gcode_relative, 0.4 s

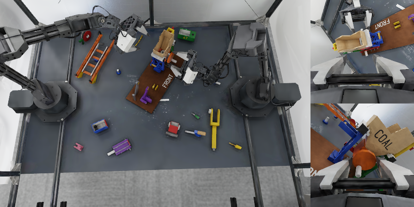R 180 -93 90, 53 85 -1, 59 -36 73, 55. L 187 41 228, 4 -67 -74, -55 61 -58, 61. Camera -319 -13 968, 30 1 -95, -2 -100 -1

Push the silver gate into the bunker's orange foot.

T1 G91 G1 X3.9 Y5.8 Z-0.5 A0.0 B0.0 C0.0 S14.4
T2 G91 G1 X0.0 Y0.0 Z0.0 A0.0 B0.0 C0.0 S62.2
